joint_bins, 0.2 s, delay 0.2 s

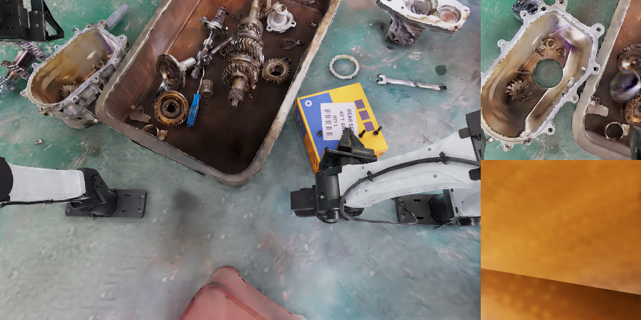R joints 92 106 53 -67 68 -56, 151 -177 92, 93 -16 -32, 18 98 2, 5. L joints 12 77 97 -85 5 11, 270 441 295, 43 -1 -90, -1 -100 0, 98. Camera -114 6 705, 31 8 -95, 3 -100 -8

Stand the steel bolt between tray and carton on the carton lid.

128 128 129 127 127 130 0 128 128 128 128 128 128 255
